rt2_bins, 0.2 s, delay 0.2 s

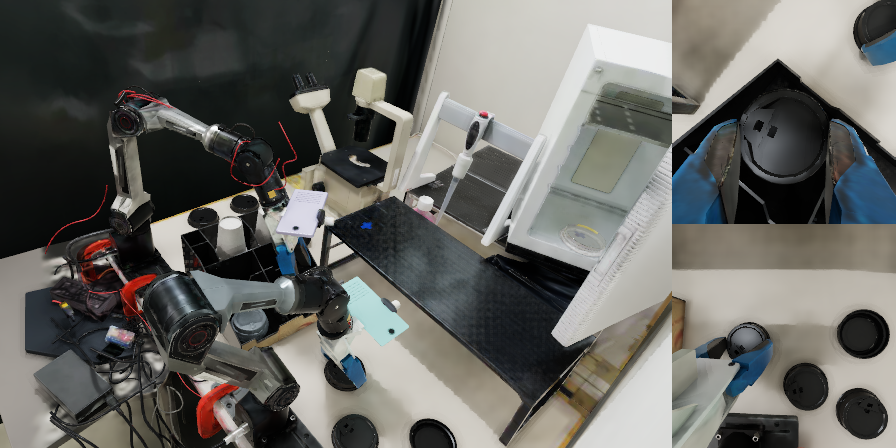R 194 -292 25, 42 -2 -91, -5 -100 0, 74. L 227 -81 106, 26 -34 -90, -81 -59 -1, 73. Camera -299 -654 847, 59 54 -60, 74 -67 12

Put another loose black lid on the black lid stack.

0 128 128 128 128 128 128 128 128 128 129 129 128 127 78
